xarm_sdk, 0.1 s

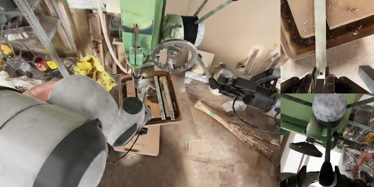R 469 -112 535, 18 98 12, 29 6 -96, 58. L 350 165 157, 2 2 -100, -3 -100 -2, 20. Camera 107 87 1040, 47 8 -88, 18 -98 0
right.set_servo_cartesian([469.3, -111.8, 534.9, -83.0, -15.6, -12.3])
right.set_gripper_position(551)
left.set_servo_cartesian([350.2, 164.6, 157.4, -178.7, -1.0, -1.8])
left.set_gripper_position(192)

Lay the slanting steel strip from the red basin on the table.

right.set_servo_cartesian([468.0, -109.9, 526.9, -84.0, -15.5, -12.0])
right.set_gripper_position(554)
left.set_servo_cartesian([350.5, 164.6, 157.3, -178.7, -1.0, -1.7])
left.set_gripper_position(0)
